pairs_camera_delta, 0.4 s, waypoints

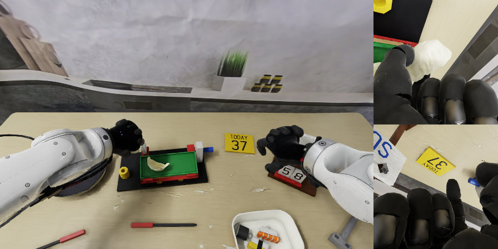R 218 97 548, -25 67 70, 1 72 -69, 30, tips -42 -143 186, -24 -179 187, -26 -129 97, -21 -133 86, 2 -125 79. L -171 80 629, 0 61 79, 39 -73 56, 12, tips -27 137 198, -11 154 190, -20 121 110, -9 124 99, -1 121 84. Camera 615, -1 -70 -72

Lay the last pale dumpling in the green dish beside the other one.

R: position x=+0 y=+0 z=+0 grip=-1 thumb thumb_x=+0 thumb_y=+1 thumb_z=+0 index index_x=+0 index_y=+0 index_z=+0 | L: position x=+131 y=+18 z=-14 rotation rx=+4.7 ry=-4.7 rz=-5.8 grip=-12 thumb thumb_x=+0 thumb_y=+0 thumb_z=+0 index index_x=+0 index_y=+1 index_z=+0
